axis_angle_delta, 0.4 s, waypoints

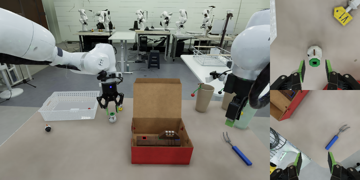R 337 -350 200, -1 0 -100, 71 -70 -1, 60. L 548 126 61, -18 -8 -98, 40 -92 1, 48. Camera -99 -21 540, 88 4 -47, 5 -100 1

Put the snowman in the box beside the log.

right gripper: 6.0
left position: -0.1 0.0 -1.4; rotation: 0.91 0.24 -0.33 0.2; gripper: 0.8
